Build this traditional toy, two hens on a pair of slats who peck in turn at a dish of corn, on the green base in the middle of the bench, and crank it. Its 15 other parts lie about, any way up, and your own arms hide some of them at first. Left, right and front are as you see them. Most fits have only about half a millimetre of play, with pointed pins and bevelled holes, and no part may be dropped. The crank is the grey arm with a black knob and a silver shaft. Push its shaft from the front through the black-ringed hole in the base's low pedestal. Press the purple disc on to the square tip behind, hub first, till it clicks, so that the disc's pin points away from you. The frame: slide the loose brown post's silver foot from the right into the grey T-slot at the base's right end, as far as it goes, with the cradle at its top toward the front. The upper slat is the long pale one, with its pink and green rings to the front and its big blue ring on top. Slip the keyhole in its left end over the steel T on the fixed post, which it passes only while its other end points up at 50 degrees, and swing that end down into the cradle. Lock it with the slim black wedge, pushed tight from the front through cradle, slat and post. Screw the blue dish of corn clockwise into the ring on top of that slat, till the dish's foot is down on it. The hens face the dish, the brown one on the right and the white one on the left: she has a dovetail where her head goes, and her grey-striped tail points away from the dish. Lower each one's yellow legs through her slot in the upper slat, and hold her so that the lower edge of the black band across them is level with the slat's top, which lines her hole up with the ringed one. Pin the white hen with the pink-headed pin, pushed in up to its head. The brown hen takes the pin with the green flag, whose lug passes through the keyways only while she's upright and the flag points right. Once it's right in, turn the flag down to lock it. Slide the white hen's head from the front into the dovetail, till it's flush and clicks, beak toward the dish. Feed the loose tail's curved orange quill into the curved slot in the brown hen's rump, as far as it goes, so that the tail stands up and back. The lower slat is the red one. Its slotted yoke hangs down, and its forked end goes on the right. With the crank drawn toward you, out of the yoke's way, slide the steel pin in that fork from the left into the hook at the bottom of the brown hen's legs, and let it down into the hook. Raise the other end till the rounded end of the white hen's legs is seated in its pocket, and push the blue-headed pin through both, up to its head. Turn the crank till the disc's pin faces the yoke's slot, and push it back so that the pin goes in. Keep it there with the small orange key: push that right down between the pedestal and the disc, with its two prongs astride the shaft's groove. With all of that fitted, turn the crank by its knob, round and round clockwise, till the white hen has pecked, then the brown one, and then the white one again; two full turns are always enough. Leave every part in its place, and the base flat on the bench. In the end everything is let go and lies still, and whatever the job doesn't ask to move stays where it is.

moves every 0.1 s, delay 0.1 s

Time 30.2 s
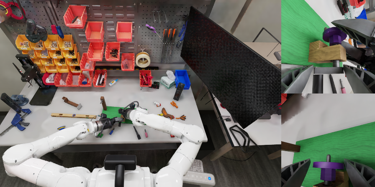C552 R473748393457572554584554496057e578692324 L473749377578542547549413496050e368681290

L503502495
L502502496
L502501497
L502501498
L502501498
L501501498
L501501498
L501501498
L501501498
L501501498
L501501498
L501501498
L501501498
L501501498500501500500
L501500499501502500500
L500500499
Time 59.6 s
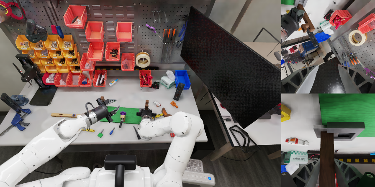C552 R519745405505552585400501505022e554643318 L474677369567525570446452569033e388637250

R490500500
R495499500
R496499500
R494500500
R492500500
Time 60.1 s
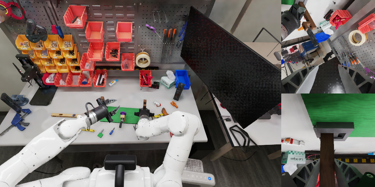C552 R515745405505552585400501506022e552644320 L474677369567525570446452569033e388637250

R493499500
R493500500e500504503
R494500500e502504503
R495499500
R497499500
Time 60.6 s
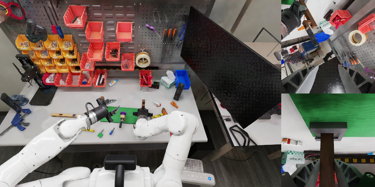C552 R513745405506552585400501507022e551645321 L474677369567525570446452569033e388637250

R497499500
R497499500
R497499500
R497499500
R497499500
R497499500
R497500500
R497500500
R497499500
R497499500
R498500500
R499500500
R499500500500500500514
R499500500500500500509
R500500500500500499507
R503501500
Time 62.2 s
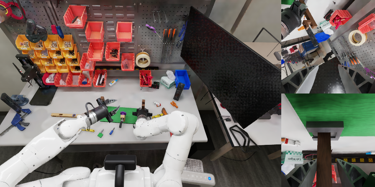C552 R512744405505552585400500506031e551645321 L474677369567525570446452569033e388637250

R503501500
R503501500
R503501500
R503501500
R502501500
hold
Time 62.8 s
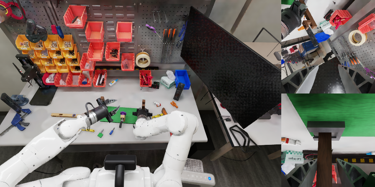C552 R512745405506552585400501506031e551645321 L474677369567525570446452569033e388637250

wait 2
R501497494 L488509503497501504505
R500494489 L476518505495502507505
R499495491 L479513507496500505500
R500495493 L479515507496500506500
R500495491 L475520506494501508500
R500493490 L468523509493501508500
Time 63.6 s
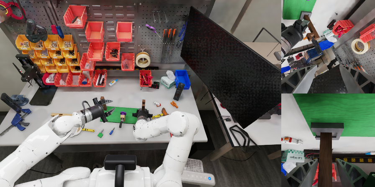C552 R512743401506552585400502506031e551643319 L465684371566537565453452574037e389637251

R500495493 L478515507496501506500
R500497497 L478515507496501506500
L475520506495502508500
Re506503501 L469523508494501508500
Re506503501 L478516506495501506500
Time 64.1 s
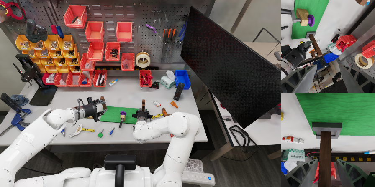C552 R512741399506552585400502506031e552641318 L453694374563551559462454580037e389635256

L478516506495501506500
L474519507495502508500
L470522508494502509500
L478516506495501506500
L479516506496501506500
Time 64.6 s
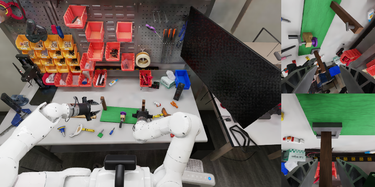C552 R512741399506552585400501507031e553642318 L440703377557563552469458585037e390633263

L475519506495502508500
L471522507494502509500
L480515506496502506500
L480516505495502506500
L475519506494502508500
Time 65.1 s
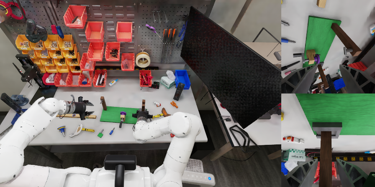C552 R512741399506552585400501507031e553642318 L429711380551574545476462589037e391632272

L470522508494502509500
L480515506496502506500
L479516505495502506500
Re505503501 L475519506494502508500
Re505503501 L470523508494502510500
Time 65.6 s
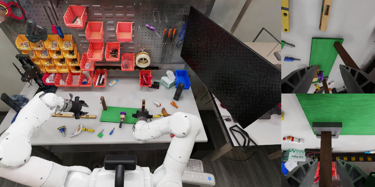C552 R512741399506552585400501507031e553642318 L416720382542583536484468593037e393633282

L480516505496502507500
L480516505495502506500
L475519506494502507500
L470522508494502509500
L480516505496502507500
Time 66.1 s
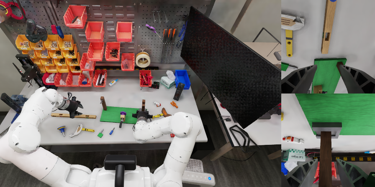C552 R512741399506552585400501506031e554643318 L403730385532591526490476596037e395635293

L480516505495502506500
L475519506494503508500
L470523508494503509500
L481516505496502506500
L480516505495501506500
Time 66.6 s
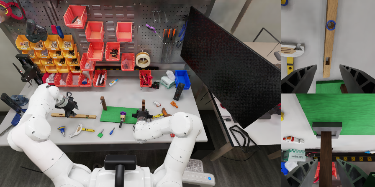C552 R512741399506552585400501507031e554643318 L391738388521596517496483599037e397641305

L475518506494502508500
L472522507494503509500
L480517505495502506500
L484514504496502505500
Re505503501 L485512505497502505500
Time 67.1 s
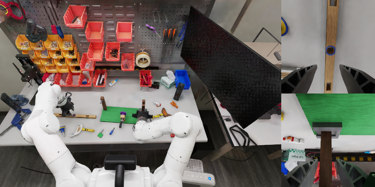C552 R512741399506552585400501507031e554643318 L379747390510599508500492600037e399649315

Re505503501 L486511504497502505500
L489510503497501504500
L492508503497501503500
L494507503498501502500
L495505503
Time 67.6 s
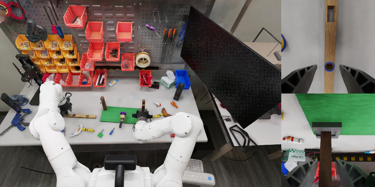C552 R512741399506552585400501506031e555644318 L373751392503600503502497600037e401655321

L496505502499501502500
L496505502
L495505501498501502500
L496504501
L500503501
